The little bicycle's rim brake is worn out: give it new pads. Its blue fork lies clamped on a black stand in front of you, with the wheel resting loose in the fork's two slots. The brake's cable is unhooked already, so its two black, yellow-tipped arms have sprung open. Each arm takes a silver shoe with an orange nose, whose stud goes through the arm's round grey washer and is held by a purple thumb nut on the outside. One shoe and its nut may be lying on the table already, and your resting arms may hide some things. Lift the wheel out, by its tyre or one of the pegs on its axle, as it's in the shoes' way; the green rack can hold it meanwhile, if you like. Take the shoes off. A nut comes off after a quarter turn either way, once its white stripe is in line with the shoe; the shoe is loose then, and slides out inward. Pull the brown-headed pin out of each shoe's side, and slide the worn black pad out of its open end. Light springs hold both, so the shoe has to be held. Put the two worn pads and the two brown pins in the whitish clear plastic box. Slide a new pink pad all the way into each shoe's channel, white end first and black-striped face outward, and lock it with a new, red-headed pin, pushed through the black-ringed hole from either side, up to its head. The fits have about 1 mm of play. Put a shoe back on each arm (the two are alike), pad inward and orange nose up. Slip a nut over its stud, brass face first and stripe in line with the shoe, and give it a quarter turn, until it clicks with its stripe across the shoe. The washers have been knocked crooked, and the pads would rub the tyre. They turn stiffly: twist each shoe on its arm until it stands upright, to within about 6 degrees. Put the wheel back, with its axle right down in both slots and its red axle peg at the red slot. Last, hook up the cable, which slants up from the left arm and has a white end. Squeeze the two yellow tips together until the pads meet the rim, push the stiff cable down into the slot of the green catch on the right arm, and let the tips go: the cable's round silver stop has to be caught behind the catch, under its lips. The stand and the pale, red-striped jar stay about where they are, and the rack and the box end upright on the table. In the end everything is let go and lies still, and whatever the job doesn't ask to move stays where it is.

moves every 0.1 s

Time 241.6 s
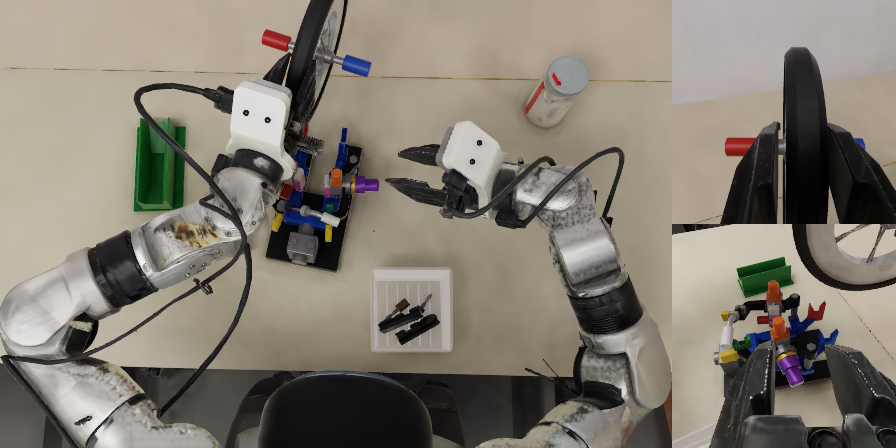C576 R516687317415542531535501594028e571681264 L493666339530511595595501469020e437665274

L516487474504492499490
L506497472502491499490
L506503479502496498490
L502509488501497498490
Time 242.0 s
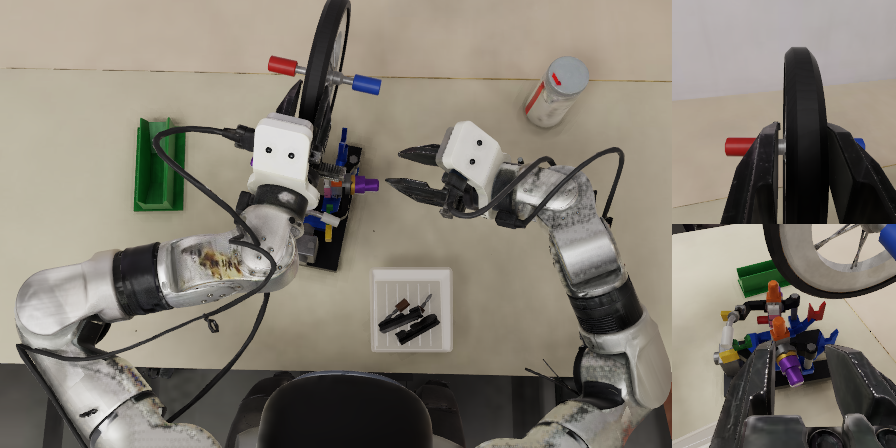C576 R516687317415542531535501594028e571681264 L495667332521511597598500479020e440666276

L501510492
L503506493503500499490
L503503494503500499490
L503502495
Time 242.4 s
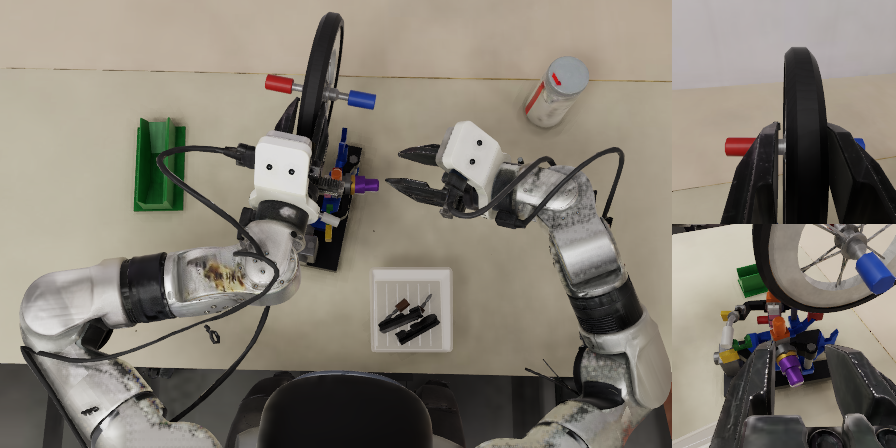C576 R516687317415542531535501594028e571681264 L494672330519512597598500481020e439670276

L503501495
L503502495
L503502495503500500490e502510500
L503500496e502509500
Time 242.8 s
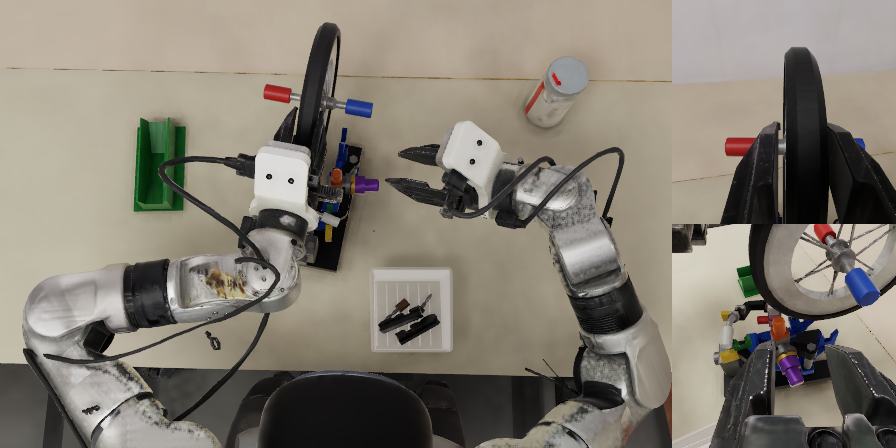C576 R516687317415542531535501594028e571681264 L494676329518513598598500482020e439672275

L504495497503501499490
L503490498504501499490
L504492498503501499490
L504493498503501499490
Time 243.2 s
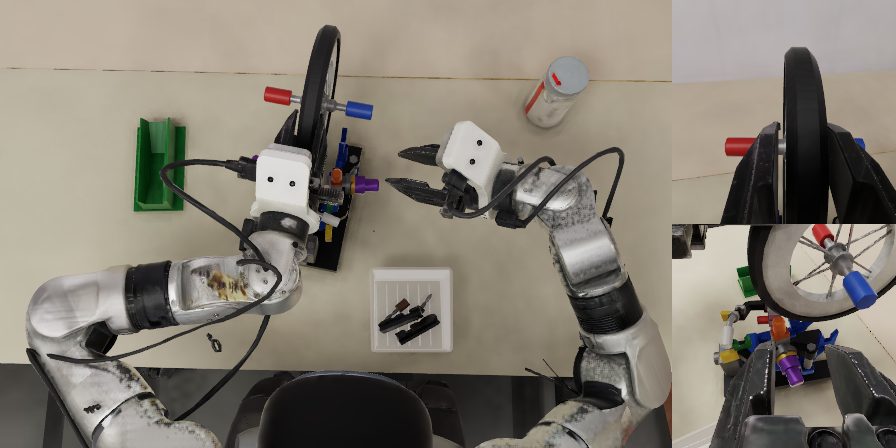C576 R516687317415542531535501594028e571681264 L494676328518512598598500482020e439673275

L504493499503502499490
L503494499503501499490
L502496499
L501497500
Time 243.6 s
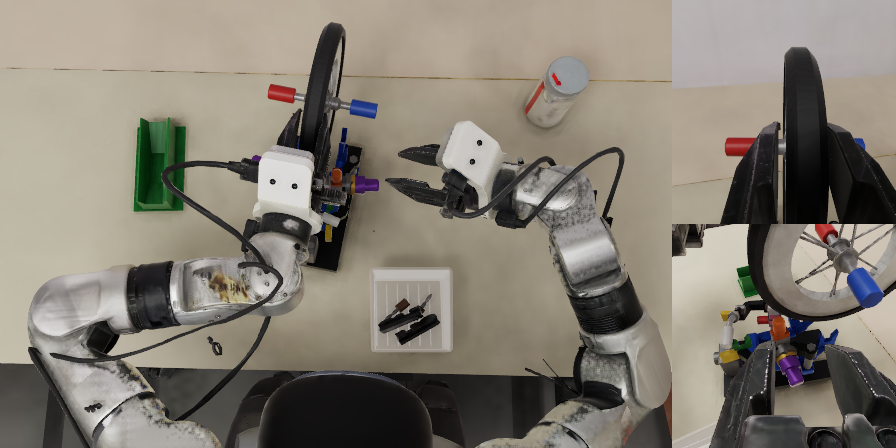C576 R516687317415542531535501594028e571681264 L495674328519510598598500481020e440673275

L500498500
hold
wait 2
L500509499496501501490
L500517498493501501490
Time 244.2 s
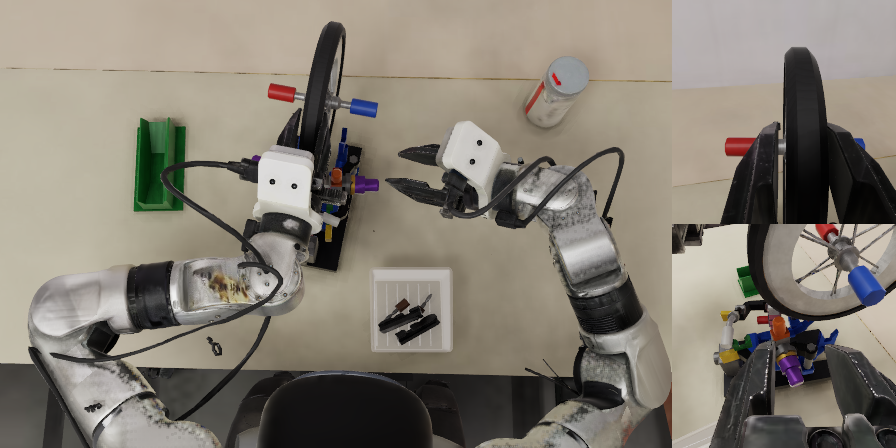C576 R516687317415542531535501594028e571681264 L495675328519511598598499481020e440673275

L500531501487501502490
L501538503485500503490
L500533504487500503490
L500529504489500503490
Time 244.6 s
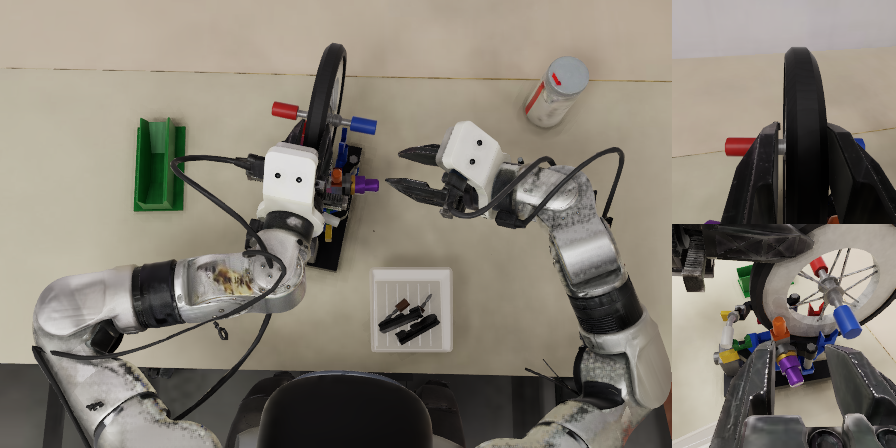C576 R516687317415542531535501594028e571681264 L495683329519523595598499481020e440675275

L499526504490500503490
L499526504491500502490
L499523502492500502490
L500519501494500501490
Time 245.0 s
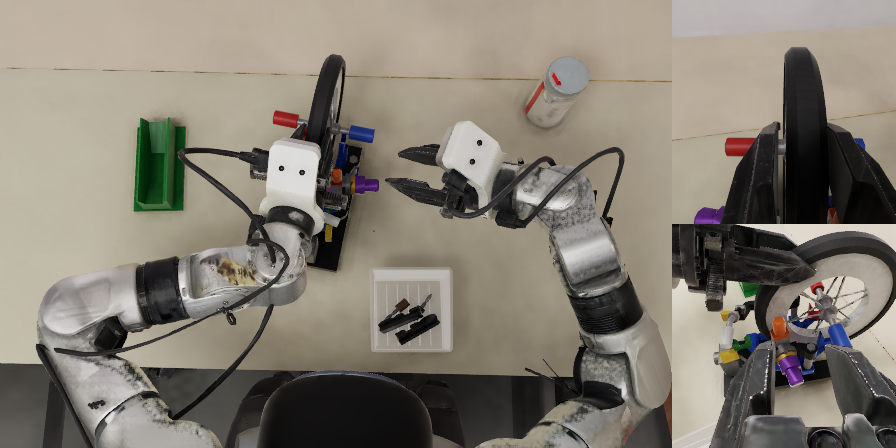C576 R516687317415542531535501594028e571681264 L495690330519531593598499481020e441676276

L500517500495500501490
L499516500496500501490
L499514500
L499512500
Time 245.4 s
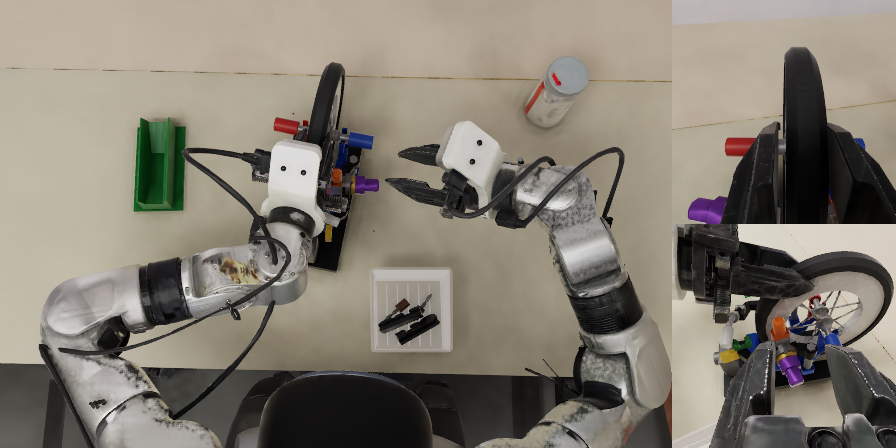C576 R516687317415542531535501594028e571681264 L495694330519534592598499480020e441677275

L500512500
L500509500
L500506500
L499505499
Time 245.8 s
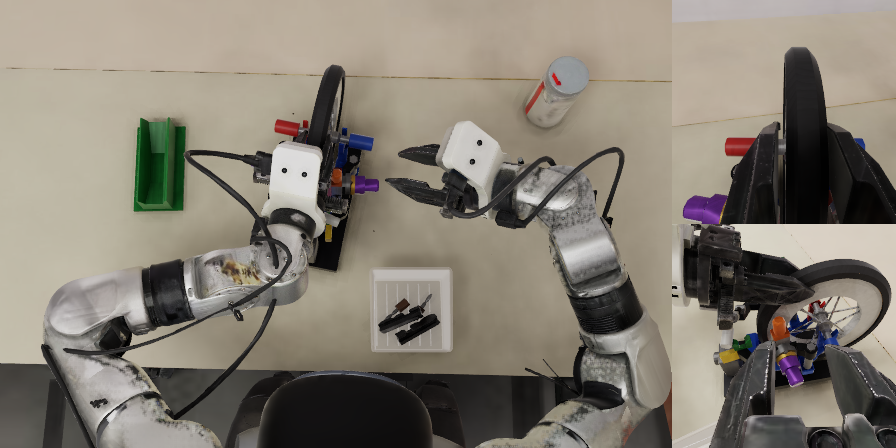C576 R516687317415542531535501594028e571681264 L495695330519534592598499481020e442678275

L499505499
L499504499
L500504499
L500504499
L499503500
L499503500
L500502499
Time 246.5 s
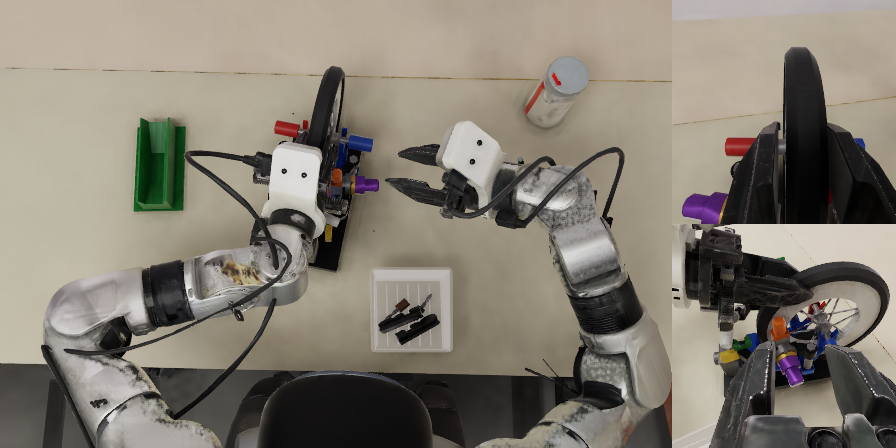C576 R516687317415542531535501594028e571681264 L495696330519534592598499481020e441678275

hold
hold
L500501499499500501526
L500501499499500500526
L501501499499500500521
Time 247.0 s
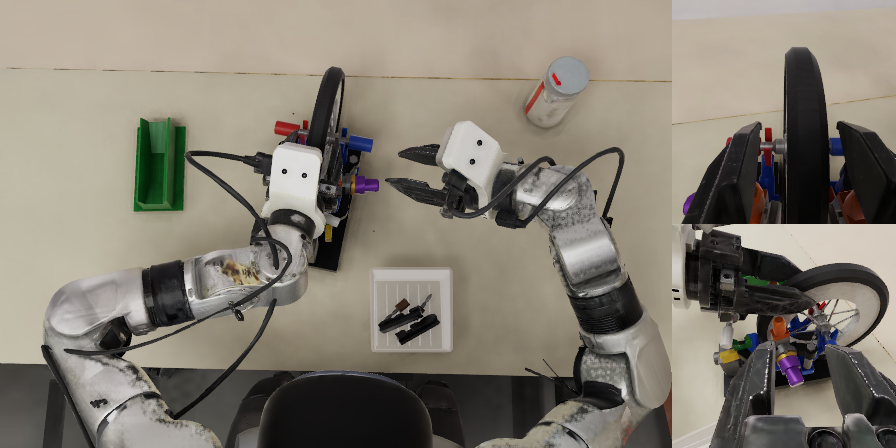C576 R516687317415542531535501594028e571681264 L495696330518534592598500481043e441678275

hold
hold
hold
hold
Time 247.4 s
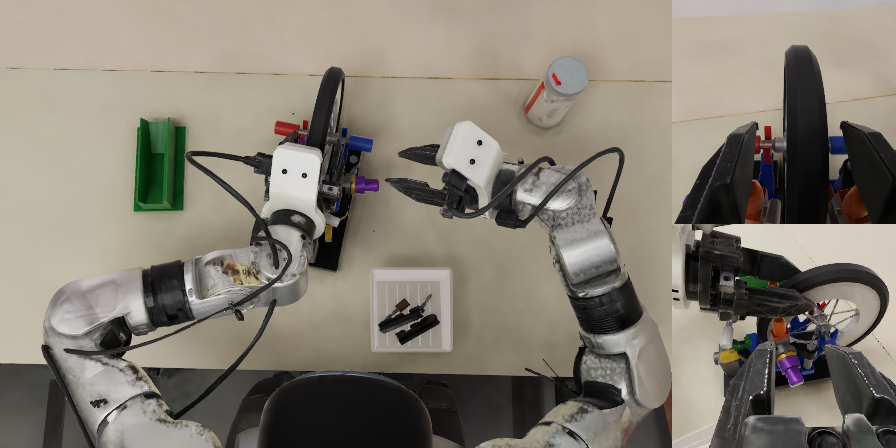C576 R516687317415542531535501594028e571681264 L495696330518535592598499481045e441678275

L498495487500500500536
L496490475500500500536
R487506495502502504472 L492486471502503498522
R475512490503503508472 L489484474503505495505
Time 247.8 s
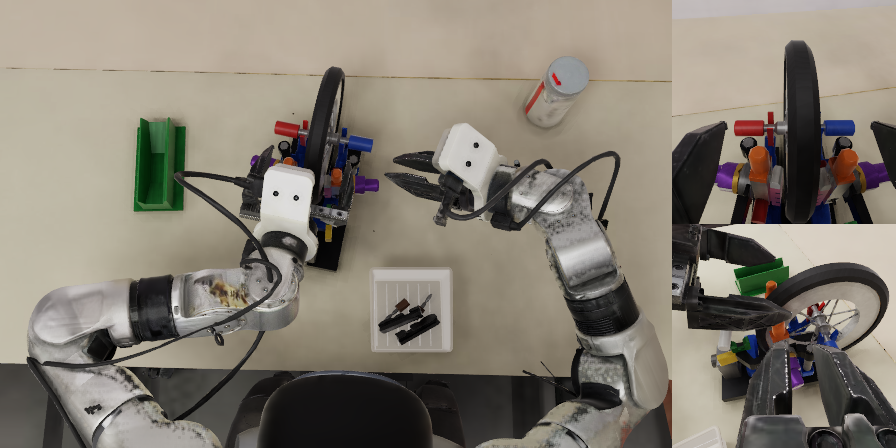C576 R513689317415540533537501593007e570683263 L493693323519534592598499480080e437676272

R471511487504503509486 L489485481503505495500
R470509487505504509500 L490483487506508492500
R468511486505504510500 L486483491507511490500
R470511486504503509500 L485484494507510490500
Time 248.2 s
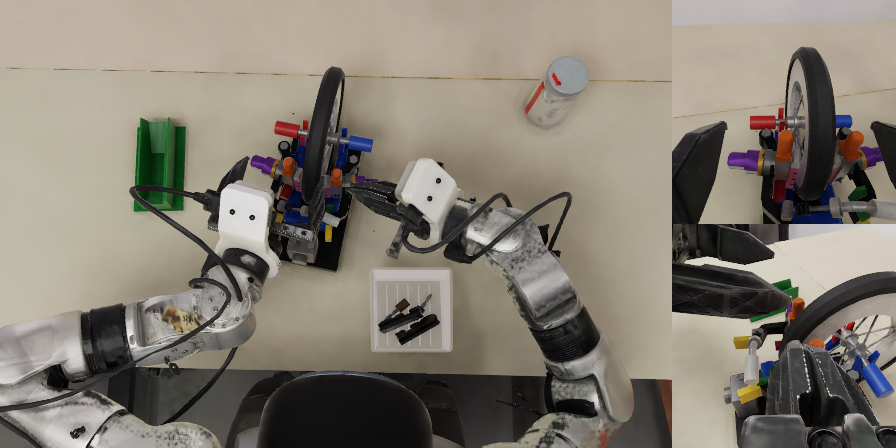C576 R503693313412528539542502591000e566692259 L486690318530529591595492471081e429672262

R482507492503502504500 L487482491510511488500
R492503496 L486484489512512486500
R497503497 L486494482516508487500
R497503496 L491502478519504488500
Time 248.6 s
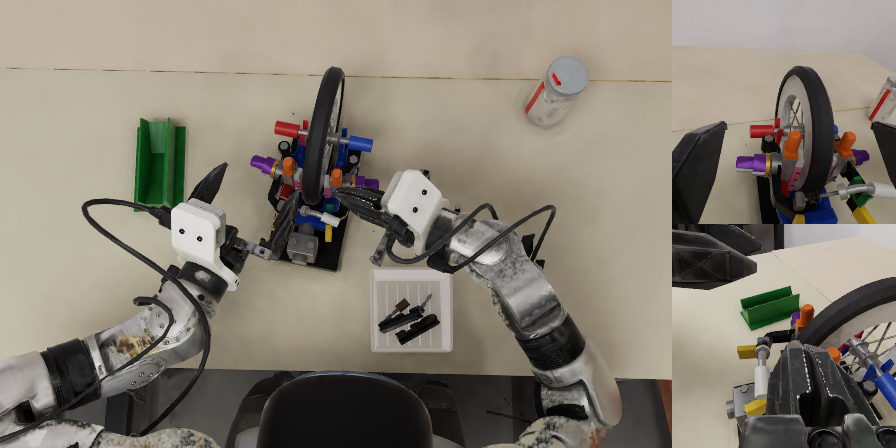C576 R500694312413525542543500590000e564695258 L481688314542512590590481461081e424669252

R497503496 L503516478515499497500
R497503496 L511523482509494505500
R498502497 L514526485505493509500
R499501498 L508523489502494509500
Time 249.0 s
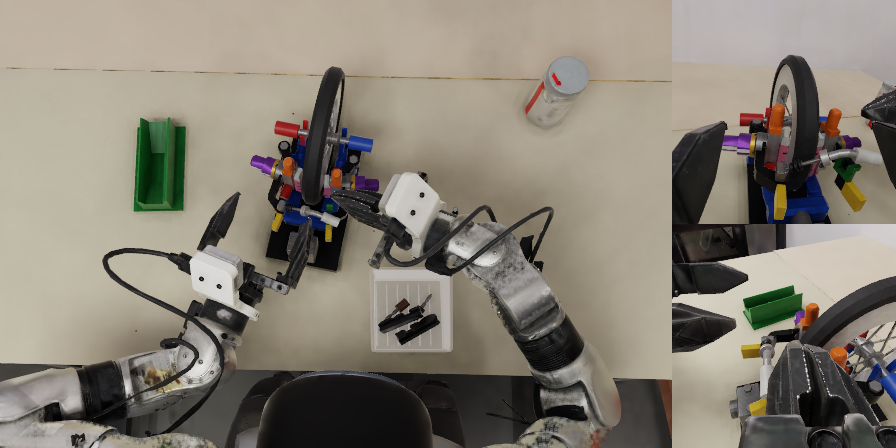C576 R500694311412525541543501590000e564695258 L484694308537502593592486464081e426681251

L507521492500495509500
L509520494498496508500
L510520493497497507500
L507517494497498507500e507515496
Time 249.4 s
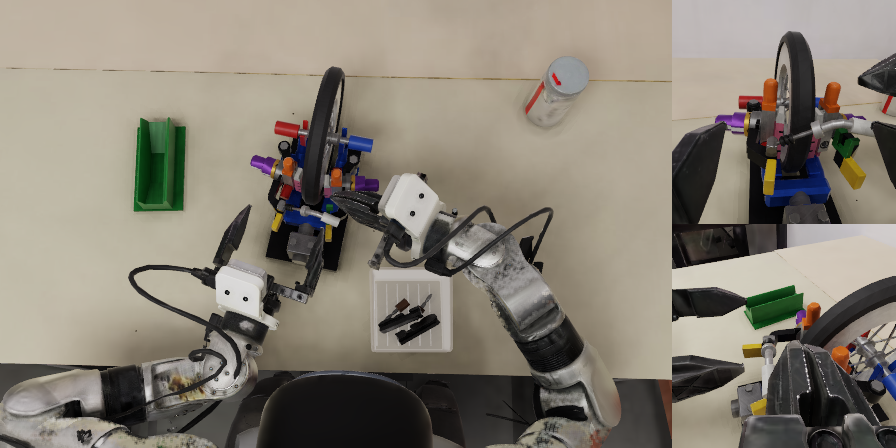C576 R499694311412526541543501591000e564695258 L487699307531505595595492469081e429687252

L506514495498498506500
L505511496499498505500
L505509496499498504500
L504510496498498504500
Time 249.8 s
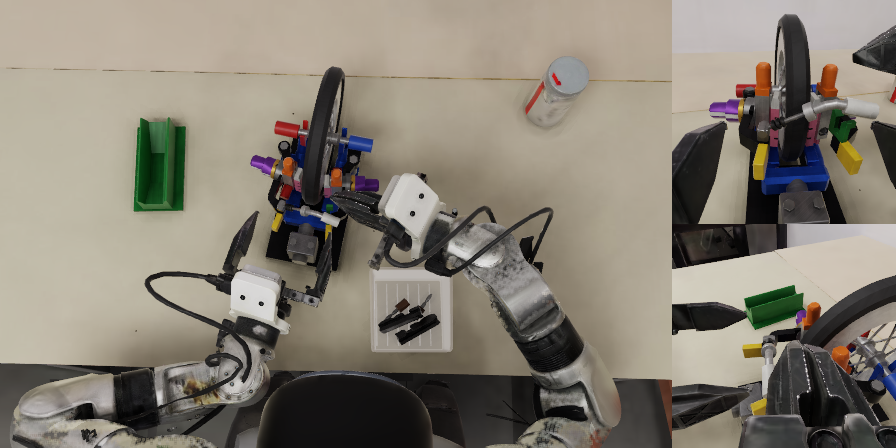C576 R499694311412526541543501591000e564695258 L489702306528507596596496472081e432691251

L505511495498499504500
L505510495498500504500
L503508496
L502505496
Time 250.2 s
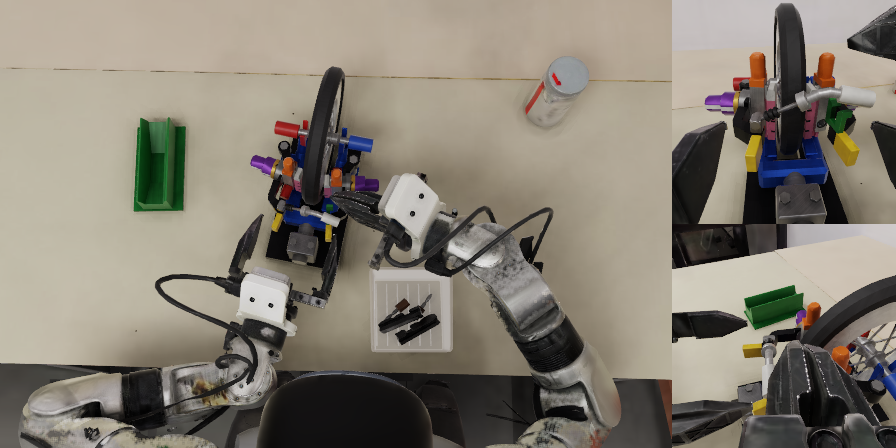C576 R499694311412526541543501591000e564695258 L490704306527509596596499473081e433692252

L501504496
L501504496
L501504496
L501503496
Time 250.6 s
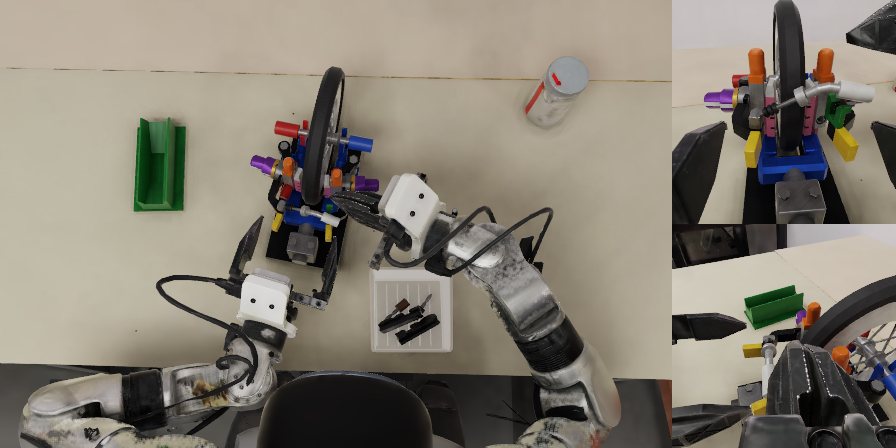C576 R499694311412526541543501591000e564695258 L490704305527509596596500473081e433693252

L501502498
hold
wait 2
L500505501
L501509503
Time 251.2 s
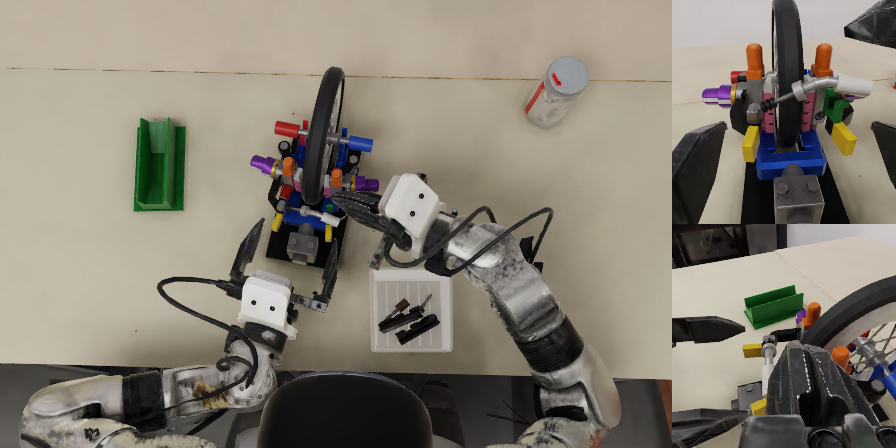C576 R499694311412526541543501591000e564695258 L491705305527510596596500472081e433693251

L500510505
L500509505500500499500
L500507504
L500507504
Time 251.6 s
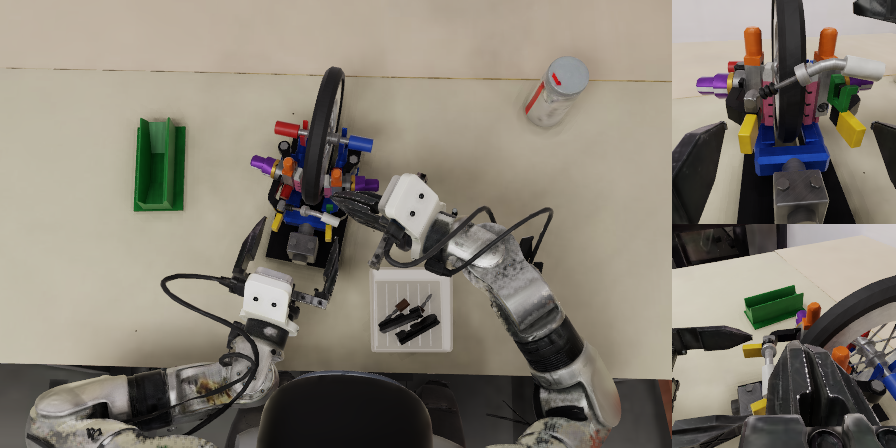C576 R499694311412526541543501591000e564695258 L491708306528510596596499472081e434694251

L501506505
L501506506499500500500
L500504504499500500460
L499502503499499500460
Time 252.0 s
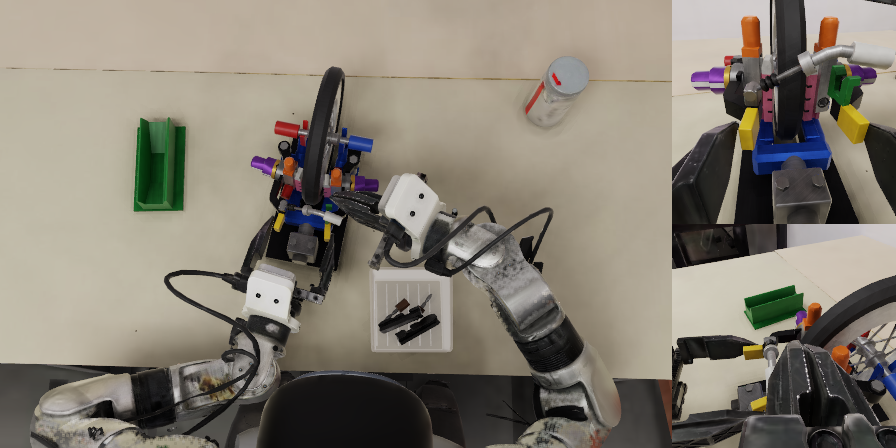C576 R499694311412526541543501591000e564695258 L491710307528510595596499472058e435695251

L499501502500499499460
L499500502500499499471
L500500502500500500483
L500500501499500500493
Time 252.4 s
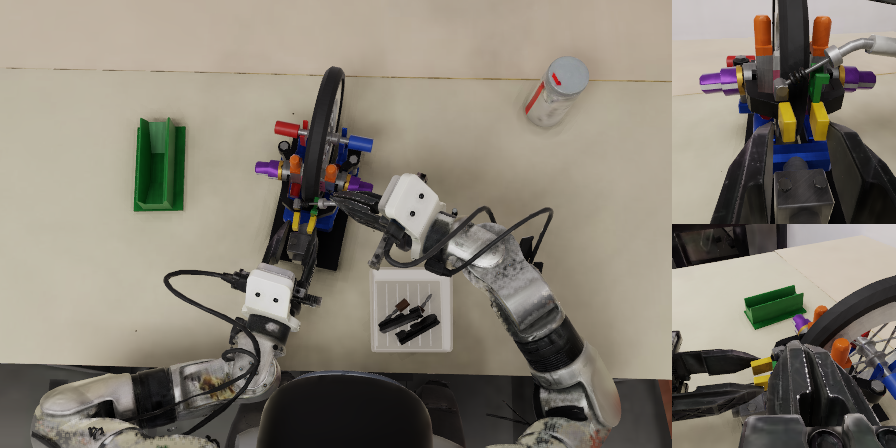C576 R499694311412526541543501591000e564695258 L491710308527510596596499473026e435695252

L500500501499500500494
L500500501500500500494
hold
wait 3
R503504500
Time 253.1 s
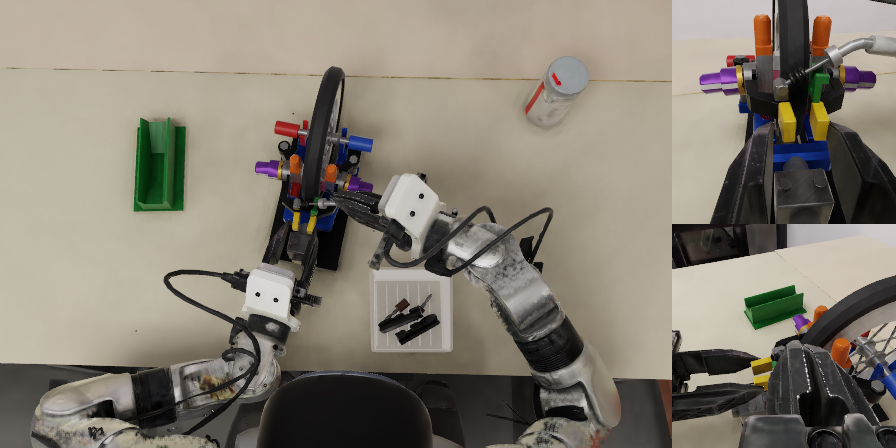C576 R500694311412525541543501590000e564695257 L491710308527510596596499473026e435695252

R506508500
R509512501
R509513501
R508514501
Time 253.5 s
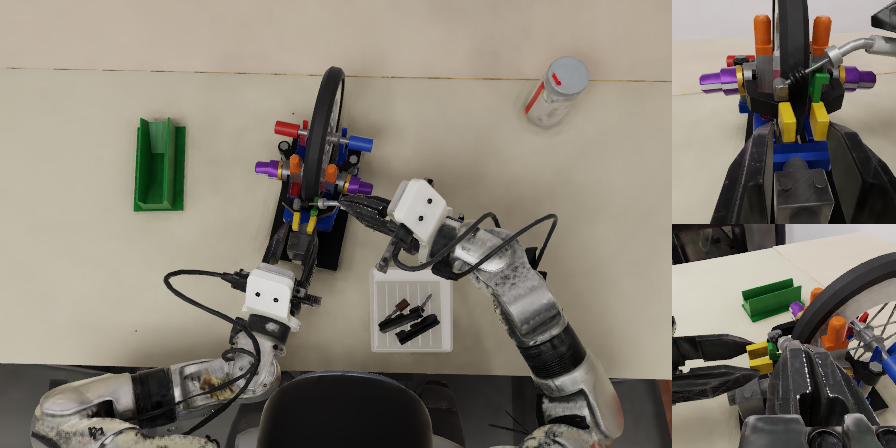C576 R502698311412525541543501590000e565696255 L491710308527510596596499473026e435695252

R506514501
R505514501
R504513501
R503512500
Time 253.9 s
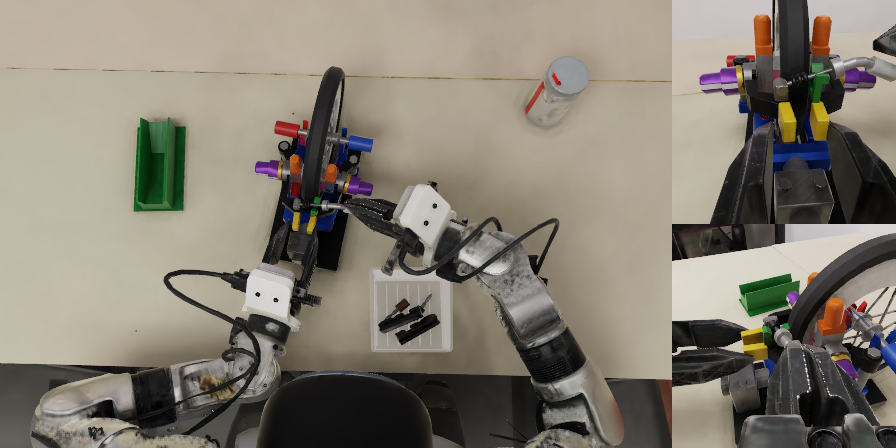C576 R503701311412523541543500590000e565697253 L491710308527510596596499473026e435695252

R502514500
R502516499
R500510500
R500508500
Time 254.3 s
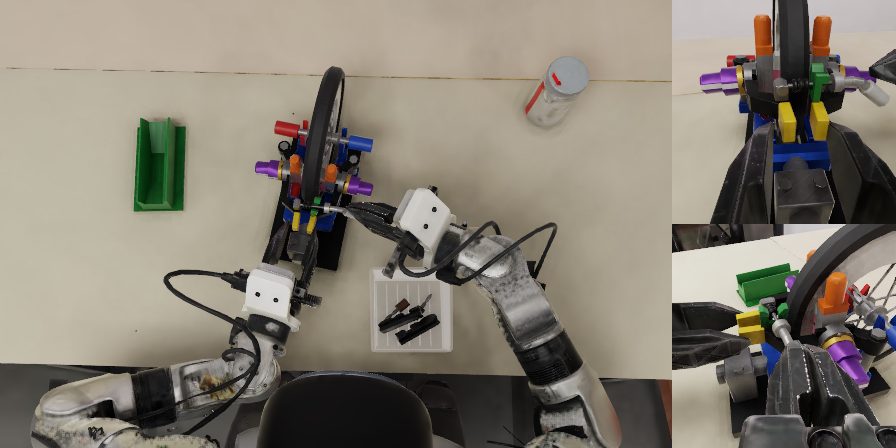C576 R504705311413525542543500590000e564698252 L491710308527510596596499473026e435695252

R500506499
R500504499
R500504499
R500504499
R500504499
R500504499
R500504499
R500503499
R501503499
R501503499
